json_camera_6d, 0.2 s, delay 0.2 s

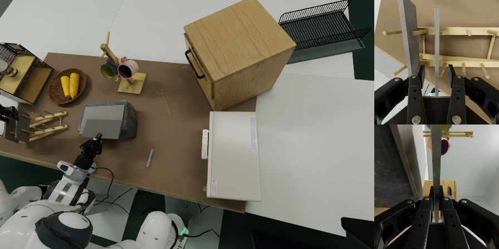R -429 59 862, 42 -87 26, -14 -35 -93, 9. L -947 -28 945, -11 41 91, 95 -24 22, 42. Camera 921, -15 -34 -93
{"right": {"position": [-0.429, 0.059, 0.862], "rotation": [-0.895, -0.354, 0.270, -0.142, -0.348, -0.927], "gripper": 0.009}, "left": {"position": [-0.947, -0.028, 0.945], "rotation": [-0.308, -0.880, 0.361, 0.945, -0.239, 0.222], "gripper": 0.042}}

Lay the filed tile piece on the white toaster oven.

{"right": {"position": [-0.370, 0.066, 0.817], "rotation": [-0.789, -0.526, 0.317, -0.151, -0.334, -0.930], "gripper": 0.000}, "left": {"position": [-0.947, -0.028, 0.945], "rotation": [-0.308, -0.880, 0.362, 0.945, -0.239, 0.223], "gripper": 0.042}}
